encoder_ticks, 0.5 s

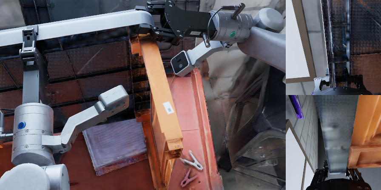R joints 75 40 -97 -68 -75 28 -64, 509 -20 431, 8 94 33, -100 7 2, 34. L joints -57 63 71 -131 18 55 -2, 520 172 425, 99 -14 -3, -3 0 -100, 34. Camera 131 88 914, 44 -12 -89, -26 -96 0
2898,2505,945,1273,1193,2370,1323,34,1401,2769,2859,562,2253,2673,2027,34

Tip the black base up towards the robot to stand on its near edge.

2882,2495,941,1291,1192,2380,1312,0,1422,2764,2864,572,2257,2671,2055,0
